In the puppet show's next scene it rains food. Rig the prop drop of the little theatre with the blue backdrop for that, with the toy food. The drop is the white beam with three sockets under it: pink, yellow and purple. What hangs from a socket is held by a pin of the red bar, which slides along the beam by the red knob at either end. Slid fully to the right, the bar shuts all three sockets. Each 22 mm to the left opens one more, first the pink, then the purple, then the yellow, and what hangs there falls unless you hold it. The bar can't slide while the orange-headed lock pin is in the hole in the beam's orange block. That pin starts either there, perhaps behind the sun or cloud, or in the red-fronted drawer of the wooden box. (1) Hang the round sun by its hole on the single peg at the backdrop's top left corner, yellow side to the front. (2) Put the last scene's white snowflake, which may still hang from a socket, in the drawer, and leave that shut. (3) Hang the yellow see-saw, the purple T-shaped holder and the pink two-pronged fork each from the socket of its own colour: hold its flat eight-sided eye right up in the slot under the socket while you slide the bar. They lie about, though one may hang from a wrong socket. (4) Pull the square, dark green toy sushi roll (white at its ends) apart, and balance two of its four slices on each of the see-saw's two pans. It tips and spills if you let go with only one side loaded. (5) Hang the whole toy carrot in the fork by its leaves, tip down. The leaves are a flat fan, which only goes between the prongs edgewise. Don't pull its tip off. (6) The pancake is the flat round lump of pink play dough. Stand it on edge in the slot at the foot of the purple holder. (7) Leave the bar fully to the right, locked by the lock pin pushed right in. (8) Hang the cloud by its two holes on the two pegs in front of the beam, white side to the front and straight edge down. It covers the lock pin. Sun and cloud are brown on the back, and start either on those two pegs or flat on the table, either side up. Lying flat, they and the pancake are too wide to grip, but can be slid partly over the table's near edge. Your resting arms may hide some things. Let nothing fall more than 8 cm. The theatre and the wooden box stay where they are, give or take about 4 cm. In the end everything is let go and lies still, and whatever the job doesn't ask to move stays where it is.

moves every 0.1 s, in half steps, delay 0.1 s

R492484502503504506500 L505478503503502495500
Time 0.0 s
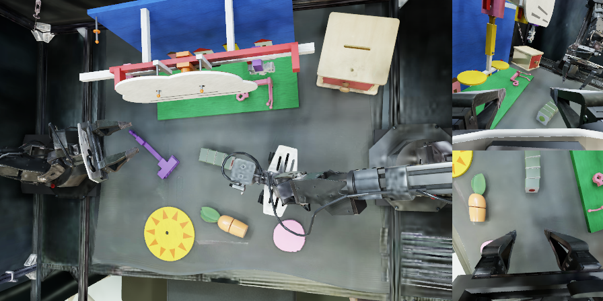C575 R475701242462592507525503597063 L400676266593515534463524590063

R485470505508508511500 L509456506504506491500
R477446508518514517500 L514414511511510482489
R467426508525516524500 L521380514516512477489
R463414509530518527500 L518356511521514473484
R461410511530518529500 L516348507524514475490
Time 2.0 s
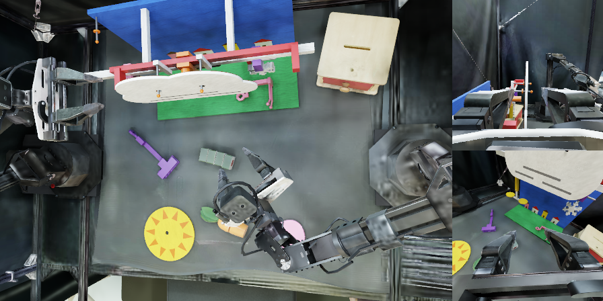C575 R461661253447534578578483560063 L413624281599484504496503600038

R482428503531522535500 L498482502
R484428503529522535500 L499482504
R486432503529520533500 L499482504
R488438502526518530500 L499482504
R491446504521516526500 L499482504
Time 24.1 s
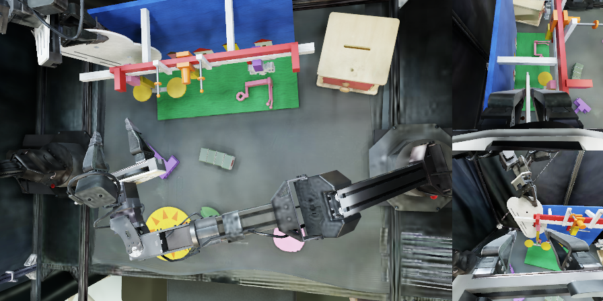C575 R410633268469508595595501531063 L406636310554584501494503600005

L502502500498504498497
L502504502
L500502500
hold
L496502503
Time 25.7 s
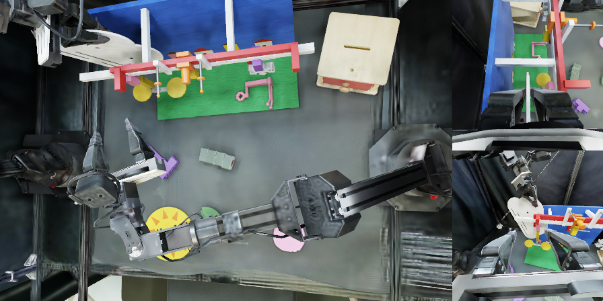C575 R410633268469508595595501531063 L406636310555583498496504600005

L496498501
L498496500
hold
hold
L500496500
L500496500
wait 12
L502494498502502498497
L502490498
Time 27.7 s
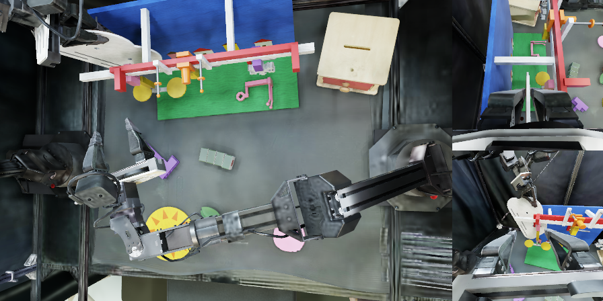C575 R410633268469508595595501531063 L405636310555584497497505600005

L502492498
L502496498
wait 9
L500498508
L501494514502500500497
L502496522
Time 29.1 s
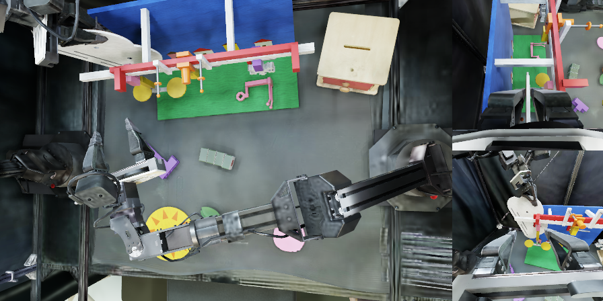C575 R410633268469508595595501531063 L406635310556583498498504600004

L501502526
L499504527
L498504531
L494506532
L492506534
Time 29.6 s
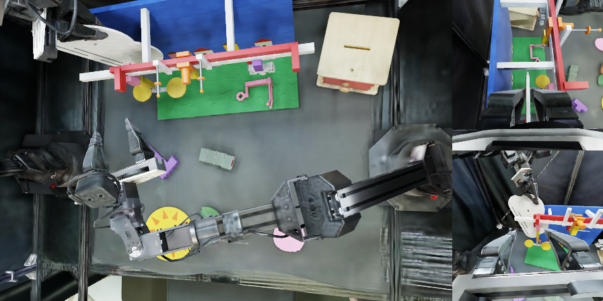C575 R410633268469508595595501531063 L407634311556582496500506600004

L491506538504496501497
L491510536
L488514533505496503497
L488514533503496504497
L488514533503496504497
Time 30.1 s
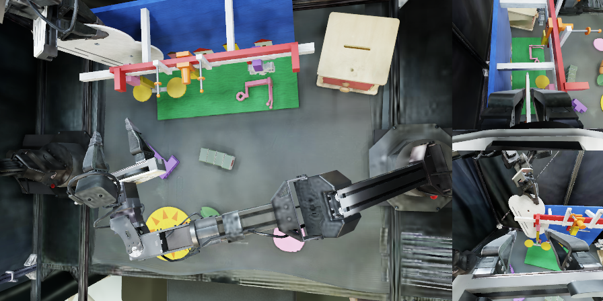C575 R410633268469508595595501531063 L407634311557582495500506600005

L488514533505496503497
L486512533505494503497
L486514533505494503497
L486512533505494503497
L486512533505494503497
L486512533505494503497
L486512533505494503497
L486512533505494503497
L486512533505494503497
L486512533505494503497
L486512533505494503497
L486512533505494503497
L486512533505494503497
L486512533505494503497
L486512533505494503497
L486512533505494503497
L486510525507496503497
L487506517506496501497
L488506510506498501497
L489506506506498501497
L490504502506498501497
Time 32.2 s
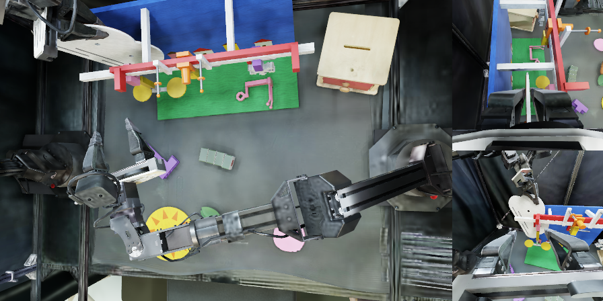C575 R410633268469508595595501531063 L407634311557582495500505600005

L490506502
L491508498
L494510491
L497510493
L497512496499502504497
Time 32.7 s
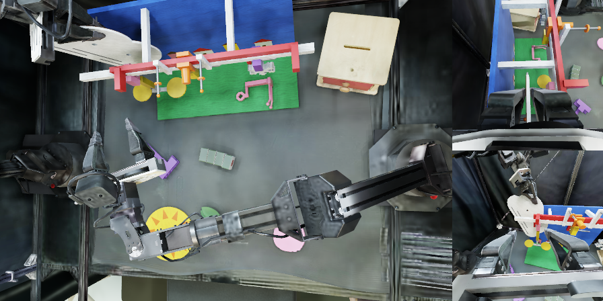C575 R410633268469508595595501531063 L405633311558582499499502600004

L500516498
L500514498
L500514498
L500514498
L502514498
L502514498
L502514498
L500512500
L500512498
L502510500
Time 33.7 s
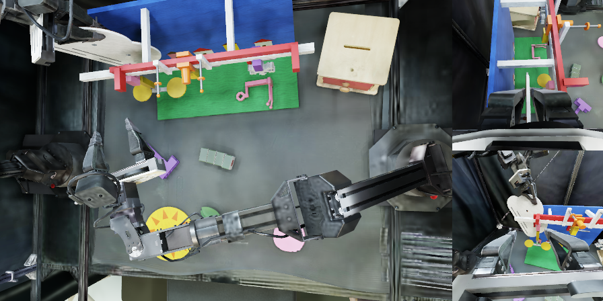C575 R410633268469508595595501531063 L405634310557582499500502600004

L502510500
L502510500
L502510500
L502510500
L502508500
L500506500
L500504498
hold
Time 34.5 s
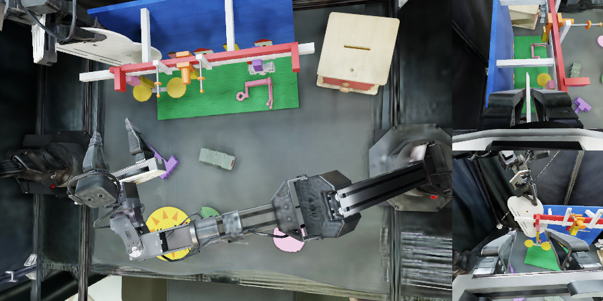C575 R410633268469508595595501531063 L405635310557582498500502600004

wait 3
L501504496
L502506491498498502497
L501504494
hold
hold
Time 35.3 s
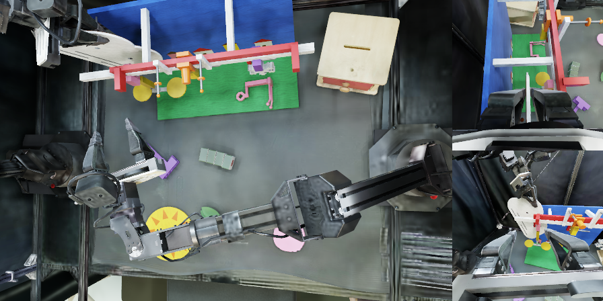C575 R410633268469508595595501531063 L406636309555583497500503600004

hold
hold
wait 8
L502498498
L502492500
L502496500
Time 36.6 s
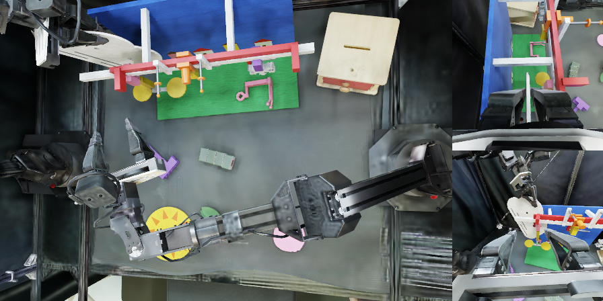C575 R410633268469508595595501531063 L406636309555583497499504600004

L500498500
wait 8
L502496510
L503492518502500500497
L502494522
L501502526
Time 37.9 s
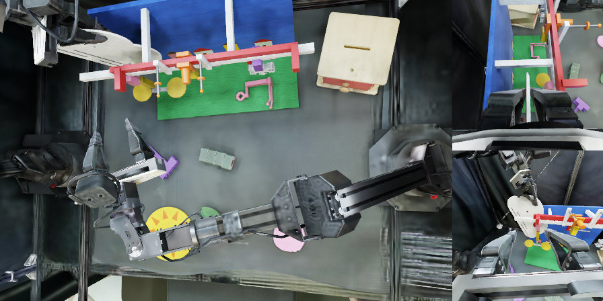C575 R410633268469508595595501531063 L406634310556583498500502600004

L499504527
L498504531
L495502529
L494502534
L493500538
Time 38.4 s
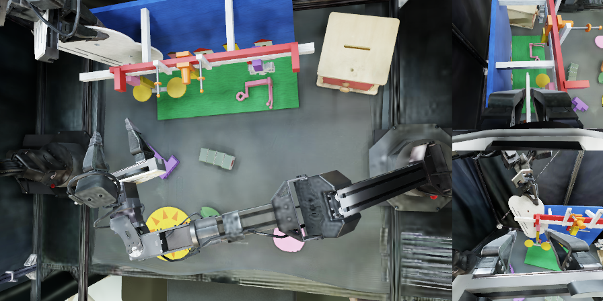C575 R410633268469508595595501531063 L407635311555583495501505600004

L493504536
L492508530
L492508530
L492508530
L491508528
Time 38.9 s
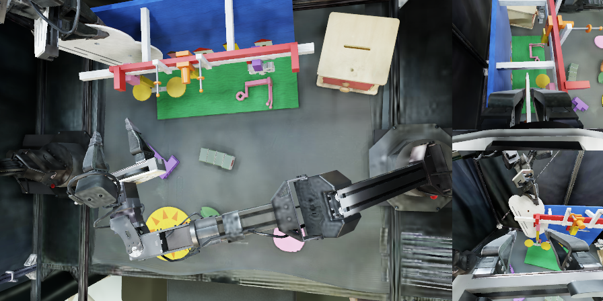C575 R410633268469508595595501531063 L407635311556583495501506600005

L491508528
L489508529
L489508527
L489508529
L489508529
L489508529
L489508529
L489508529
L489508529
L489508527
L489508529
L489504518
L492500510506498499497
L490502510506498499497
L493502503
L493502497
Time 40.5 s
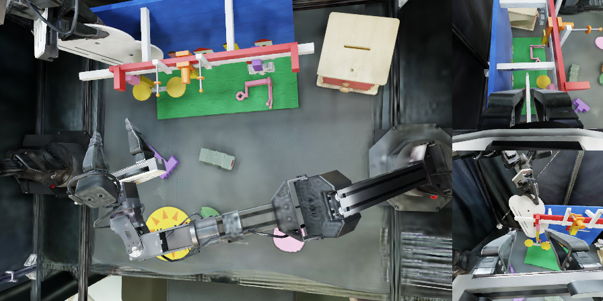C575 R410633268469508595595501531063 L407634311557582496501504600005

L495504493
L495506495
L498506490
L498508488
L500508488500500500497
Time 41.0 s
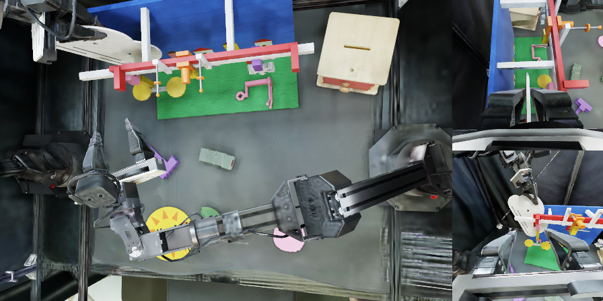C575 R410633268469508595595501531063 L406634310557582499500501600004

L500508490
L501510496
L502510498
L502510498
L499510496
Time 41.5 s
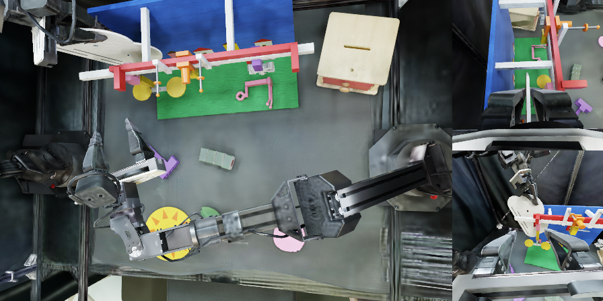C575 R410633268469508595595501531063 L406634310557582499500501600004

L499508496
L499508496
L499508496
L499506496
L499506496
L499506496
L499506496
L499506496
L502506498
L502504498
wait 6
L499504504496498501497
L498510509494496501497
L496510511494496501497
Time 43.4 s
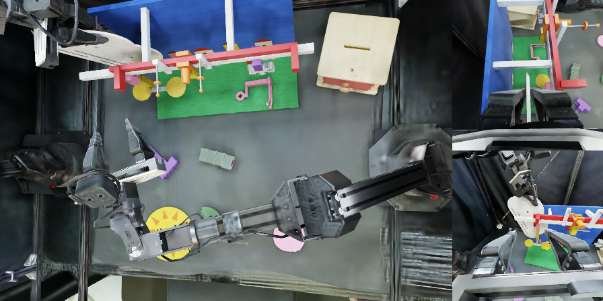C575 R410633268469508595595501531063 L406635309557582498501502600004

L496512513494496501497
L495514515492494502497
L494510513494494501497
L496506509
L497504507
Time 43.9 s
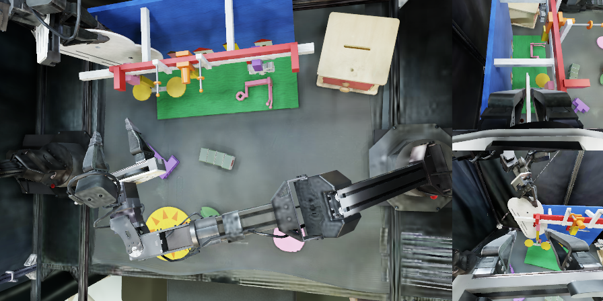C575 R410633268469508595595501531063 L406636310556583497499505600004

L497504507
L497504507
L497504507
L497504507
L497504507
L499502504
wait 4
L502496508
L501490514502500498497
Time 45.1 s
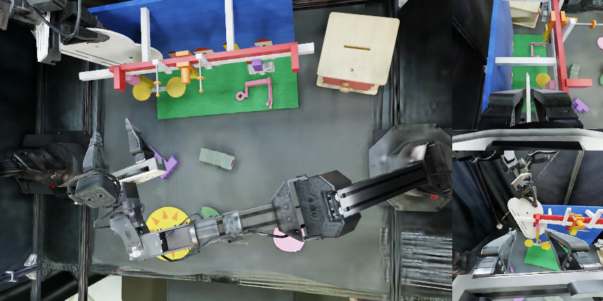C575 R410633268469508595595501531063 L406637311556583496497506600004

L500490520
L501486524
L497488529506500497497
L496488533508500498497
L494488534510500498497
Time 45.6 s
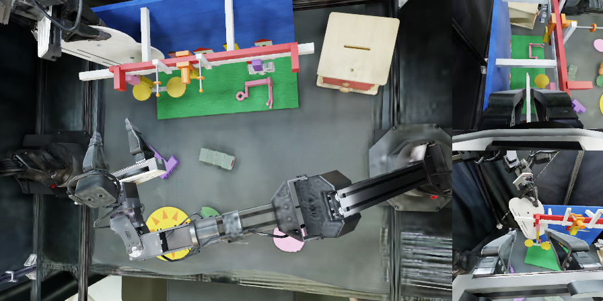C575 R410633268469508595595501531063 L407637312556582493498510600004

L491488536510498498497
L489490541510498498497
L487494539510496500497
L486498533508496500497
L485498529510496500497
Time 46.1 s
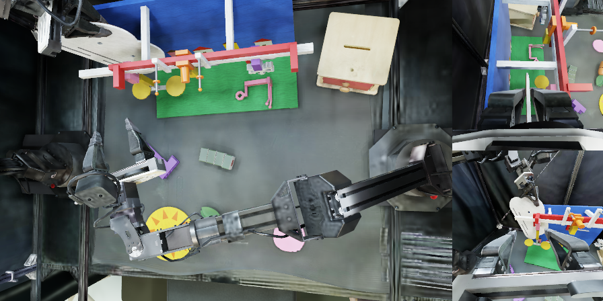C575 R410633268469508595595501531063 L407636313557582492499510599005

L485498529510496500497
L487498529508496500497
L487498529508496500497
L485498529508496500497
L485498529508496500497
L485498529510496500497
L485498529510496500497
L487498529508496500497
L487498529508496500497
L485498529508496500497
L485498529508496500497
L485498529510496500497
L485498529510496500497
L486494521510498500497
L486490513512498500497
L486490513512498500497
L487490507512500500497
L488490500510502500497
L489492496510502500497
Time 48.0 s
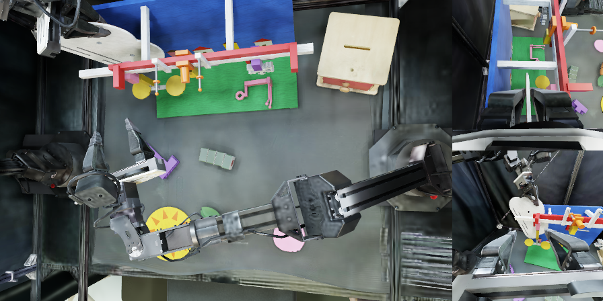C575 R410633268469508595595501531063 L407636313557582494499508600005

L494492491508502500497
L497492484506502501497
L499494486
L500498490
L501498494
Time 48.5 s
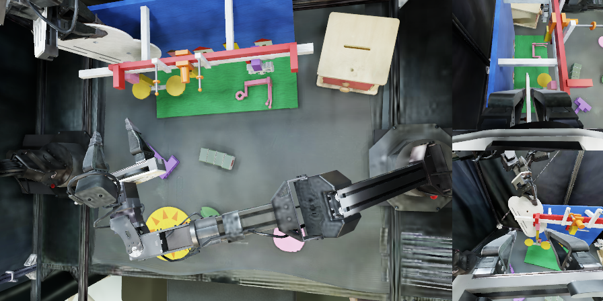C575 R410633268469508595595501531063 L405636313556583497499504600004

L501496494
L501494494
L499494494
L501494494
L501494494
L499494494
L499494494
L501494494
L501494494
L499494494
L499494494
L501494494
L501494494
L501494494
L499494494
L500492502
L503492514502498498497
L503490514
L503494514
L501492514
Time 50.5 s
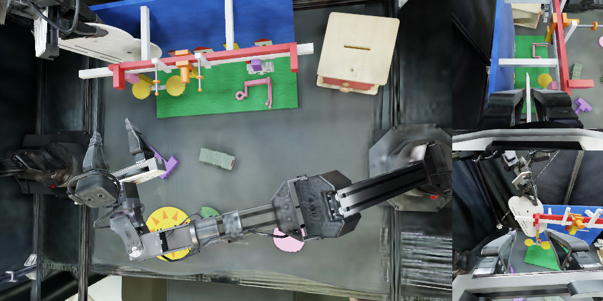C575 R410633268469508595595501531063 L406636313556583497498504600004

L499494515
L499492516
L499494516
L501494516
L501494516
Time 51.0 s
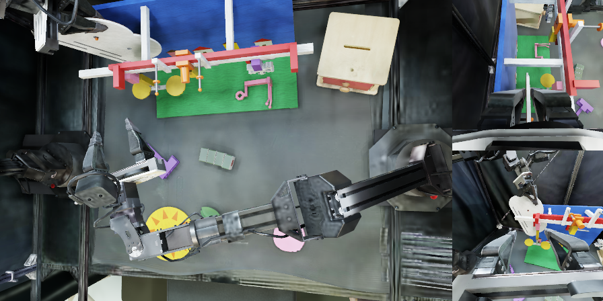C575 R410633268469508595595501531063 L405636316556583498497505600004

L502496508502504500497
L500502500
hold
hold
hold
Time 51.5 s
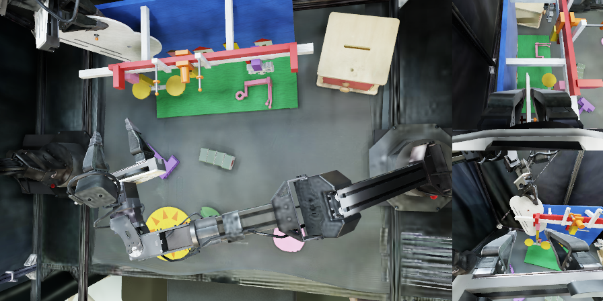C575 R410633268469508595595501531063 L405636316556583497499505600004

hold
hold
hold
R513496502499502504500 L500500502
R524494499496504509500 L501504506
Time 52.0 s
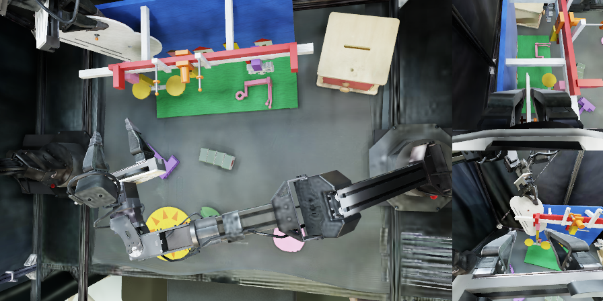C575 R410634268469508595595501531063 L405636316556583497499504600004

R549488501488508521488 L501504504498500500521
R565488502481508528488 L501502504498498500521
R579492497478508533484 L501502504498498500516
R582498494478508533490
R585502496478508533487 L493484503500500500500
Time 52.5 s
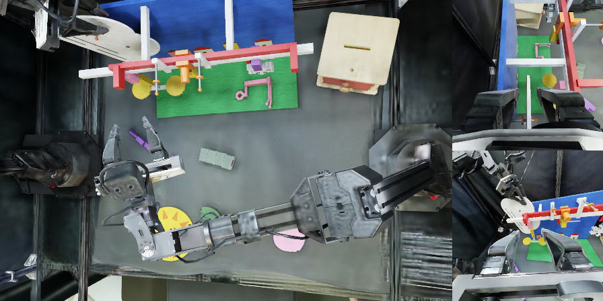C575 R422632269473513595594523524046 L406636317557582497499504600024

R585506498477508531491 L482464503
R557506497485504519495 L487466505
R556508495487504519500 L478458504
R564512496484506521500 L470450504
R552510496487504517500 L474456505
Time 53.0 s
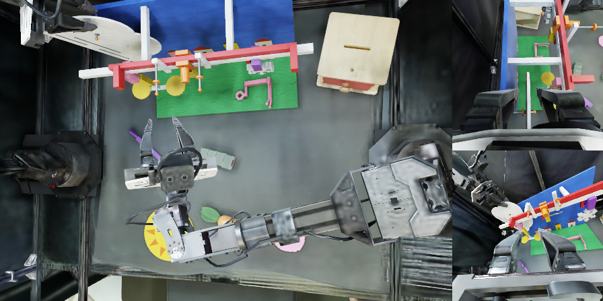C575 R437632270475521594588546513035 L402630316556582497500504600024

R545510500489502516500 L473458507
R539516503489502516500 L474460505
R531516502489502514500 L477466506
R518516511492502510500 L483476507
R508518519495502507500 L489482506
